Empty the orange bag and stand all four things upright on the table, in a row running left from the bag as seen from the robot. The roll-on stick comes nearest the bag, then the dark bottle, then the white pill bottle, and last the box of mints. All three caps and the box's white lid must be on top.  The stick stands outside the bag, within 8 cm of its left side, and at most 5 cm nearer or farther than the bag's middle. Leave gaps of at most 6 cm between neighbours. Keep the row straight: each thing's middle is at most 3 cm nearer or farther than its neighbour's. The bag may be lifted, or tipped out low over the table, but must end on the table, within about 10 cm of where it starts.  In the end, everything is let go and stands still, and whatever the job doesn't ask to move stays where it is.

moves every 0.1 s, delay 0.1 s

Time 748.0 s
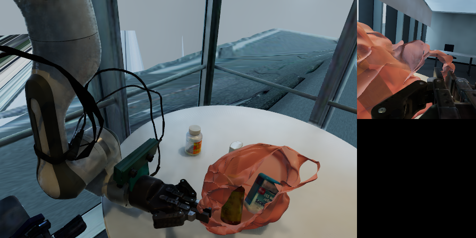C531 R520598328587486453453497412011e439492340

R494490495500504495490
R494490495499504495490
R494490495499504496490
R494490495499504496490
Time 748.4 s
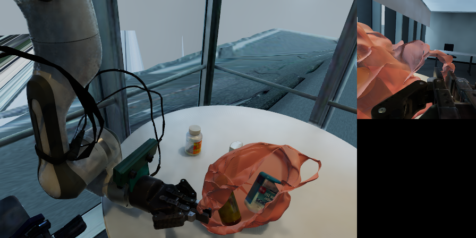C531 R520598328587486453452499412011e439492341

R495492497499503497490
R497495498
R499498498
hold
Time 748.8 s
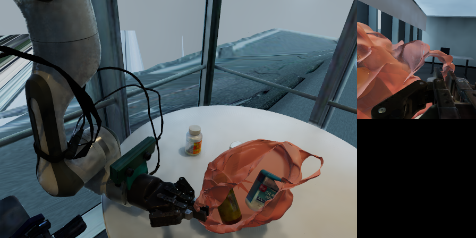C531 R518596327585482451450500413011e439492341

hold
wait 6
R495504503506499499490
R488507508511499499490
R475515517520498499490
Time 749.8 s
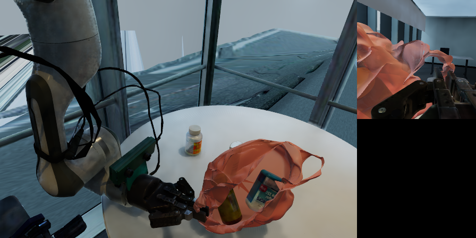C531 R518596327585483450450502414011e439492341

R466520525526497499490
R459523531532497501490
R457523533534497502490
R456520535536498505490
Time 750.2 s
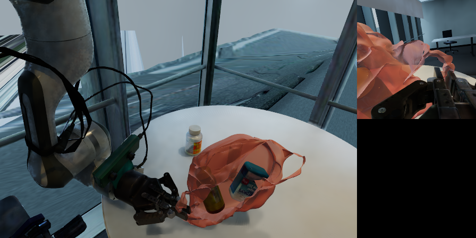C531 R506605334586497448452529418011e436491341

R456518535536498507490
R457515534536498509490
R457512532536499510490
R458508529535500511490
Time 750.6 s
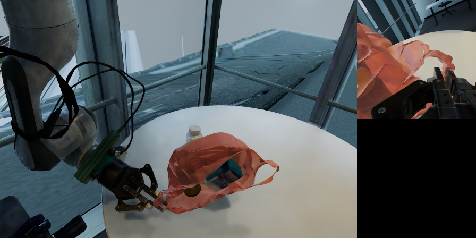C531 R495613344585518451449551431011e433487339

R460505527535502511490
R463502525535504511490
R466499524535506511490
R471497523534508510490
